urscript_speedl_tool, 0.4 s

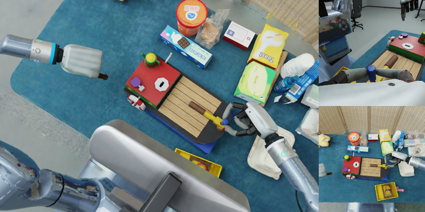R 192 822 92, -92 37 -9, -7 5 100, 14, tips -13 104 111, -27 121 132, -31 81 85, -49 78 81, -63 79 64. L -206 844 250, -4 98 -17, 96 -1 -27, 36, tips 17 96 122, 36 128 136, 29 80 71, 47 78 67, 63 84 55. Camera 1083, 0 99 17, 100 0 0

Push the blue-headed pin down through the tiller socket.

speedl(in_tool([-0.020, 0.002, 0.009, 0.00, 0.00, 0.00]), a=5) # right
rq_move(255) # right
set_thumb([0.000, 0.000, 0.000]) # right
set_index([0.000, 0.000, 0.000]) # right
set_middle([0.000, 0.000, 0.000]) # right
set_ring([0.000, 0.000, 0.000]) # right
set_little([0.000, 0.000, 0.000]) # right
speedl(in_tool([0.000, 0.000, 0.000, 0.00, 0.00, 0.00]), a=5) # left
rq_move(142) # left
set_thumb([0.000, 0.000, 0.000]) # left
set_index([0.000, 0.000, 0.000]) # left
set_middle([0.000, 0.000, 0.000]) # left
set_ring([0.000, 0.000, 0.000]) # left
set_little([0.000, 0.000, 0.000]) # left
